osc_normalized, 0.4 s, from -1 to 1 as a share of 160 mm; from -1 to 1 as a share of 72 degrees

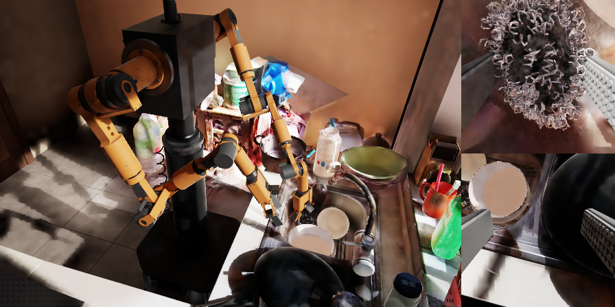R 434 -187 334, 50 13 -86, 25 -97 0, 73. L 496 122 32, 10 13 -99, -49 -85 -16, 63. Base. Camera 539 -961 1105, -28 78 -56, 94 34 0

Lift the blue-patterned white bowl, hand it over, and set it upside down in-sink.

[0.000, 0.000, 0.000, 0.000, 0.000, 0.000, -1.00, -0.014, 0.031, -0.015, 0.006, 0.003, 0.002, -1.00, 0.000, 0.000, 0.000]
